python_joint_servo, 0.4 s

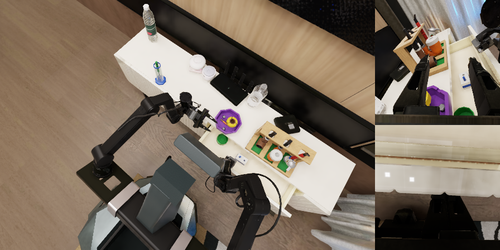R joints 38 119 -46 -26 -30 25, 321 -135 111, 43 0 -90, 5 -100 3, 0. L joints -17 129 -69 -85 -75 32, 419 42 294, 0 -99 12, -89 -5 -45, 46. Camera 120 -45 1140, 25 21 -94, 64 -77 0
right.servo_j([0.661, 2.082, -0.803, -0.450, -0.522, 0.437])
right.gripper.move(0.000)
left.servo_j([-0.302, 2.252, -1.199, -1.490, -1.311, 0.551])
left.gripper.move(0.046)

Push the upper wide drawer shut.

right.servo_j([0.543, 2.126, -1.211, -0.210, -0.454, 0.361])
left.gripper.move(0.047)
